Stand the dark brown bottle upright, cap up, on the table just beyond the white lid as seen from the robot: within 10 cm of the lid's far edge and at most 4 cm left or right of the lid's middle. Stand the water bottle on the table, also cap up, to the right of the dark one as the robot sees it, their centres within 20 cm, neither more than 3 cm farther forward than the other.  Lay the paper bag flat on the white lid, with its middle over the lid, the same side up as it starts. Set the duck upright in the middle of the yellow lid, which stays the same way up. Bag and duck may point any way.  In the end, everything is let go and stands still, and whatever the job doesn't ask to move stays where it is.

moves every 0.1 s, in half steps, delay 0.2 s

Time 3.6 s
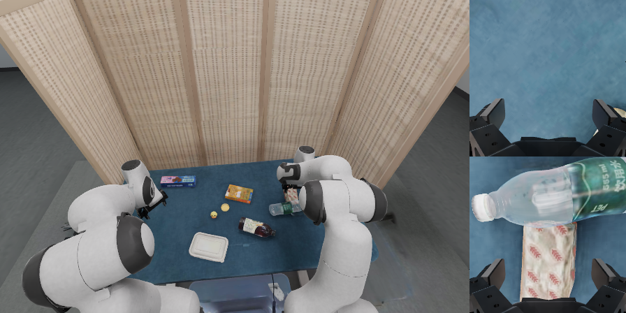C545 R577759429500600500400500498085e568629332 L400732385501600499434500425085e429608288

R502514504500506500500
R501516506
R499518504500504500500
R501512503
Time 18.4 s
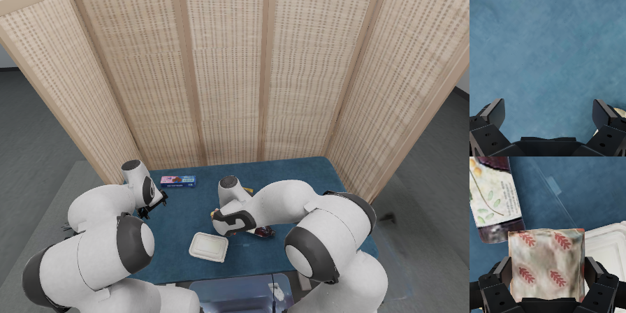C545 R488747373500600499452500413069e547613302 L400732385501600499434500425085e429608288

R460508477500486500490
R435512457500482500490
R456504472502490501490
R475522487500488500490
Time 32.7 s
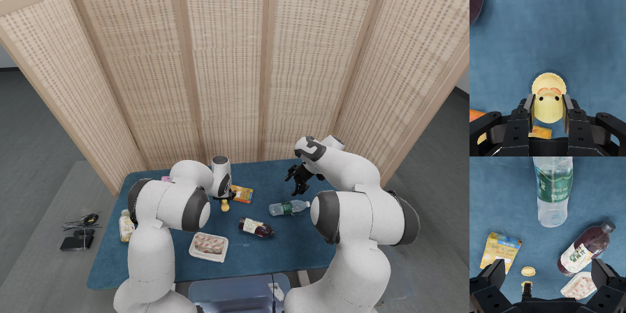C545 R560725412451587492516500401084e569616312 L480760415500600499400500501025e453623328

L502514504
L501514503
L500520500
L502520501
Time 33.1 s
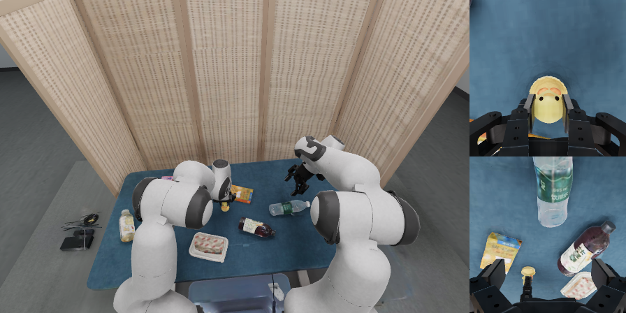C545 R560725412451587492516500401084e569616312 L479765415500600499400500501025e455626331

L501514503
L501514503
L501514503
L502508501
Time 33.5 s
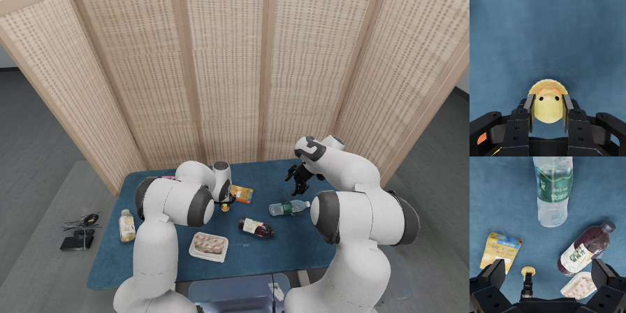C545 R560725412451587492516500401084e569616312 L479769415499600499400499501025e455628333

hold
hold
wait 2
L500502500500500500531
L500500500500500500531
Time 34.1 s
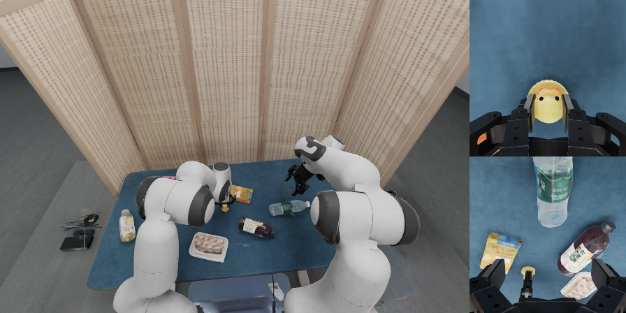C545 R560725412451587492516500401084e569616312 L480770415500600500400500501025e455628334

L500500500500500500531
L500500500500500500523
L500500500500500500514
L500500500500500500505
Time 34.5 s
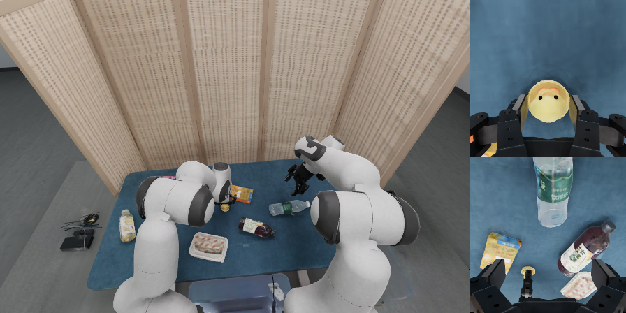C545 R560725412451587492516500401084e569616312 L480770415500600499400500501046e455628334

hold
hold
L500472500500500500509
L500442500500500500509
L503402495500496500527
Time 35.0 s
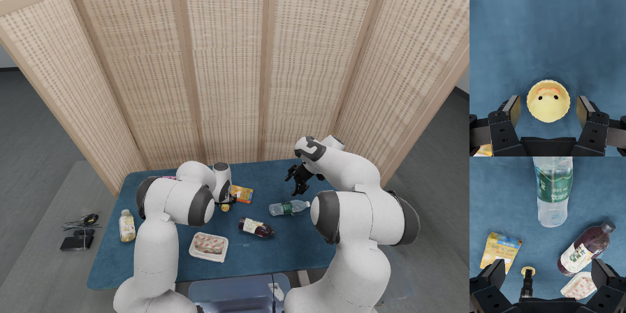C545 R560725412451587492516500401084e569616312 L480769415500600500400500501057e455627332

L506388487502494501520
L528408473508482503518
L548432463512472504510
L559472453515468503500
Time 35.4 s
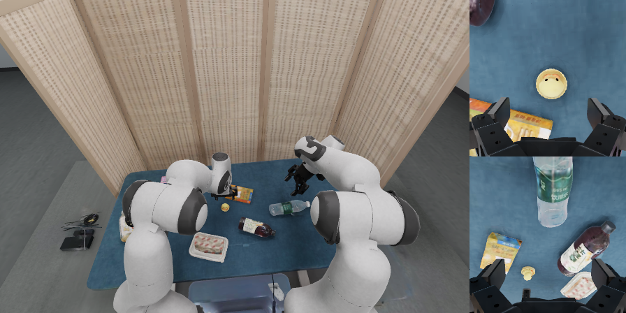C545 R560725412451587492516500401084e569616312 L481751415500600501400500496080e452620323

L554490457515466503500
L526502477510480502500
L530500477509480504500
L539494471511470505500
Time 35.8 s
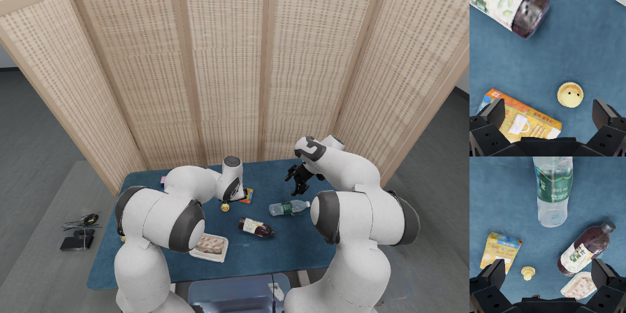C545 R560725412451587492516500401084e569616312 L493744406498600510403500475085e453615314

L535496471509482504500
L539496469511480505500
L532498476513470506500
L533496477510480507500
